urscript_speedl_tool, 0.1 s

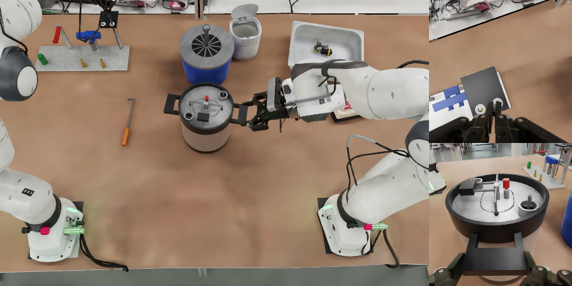R 120 1060 611, -84 53 12, 14 0 99, 77. L -387 955 1001, 7 97 22, 95 0 -32, 6. Camera 1250, 2 91 42, 100 -2 0

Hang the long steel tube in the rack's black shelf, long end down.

speedl(in_tool([0.000, 0.000, 0.000, 0.00, 0.00, 0.00]), a=5) # right
rq_move(146) # right
speedl(in_tool([-0.025, 0.002, 0.107, 0.00, 0.00, 0.00]), a=5) # left
rq_move(254) # left
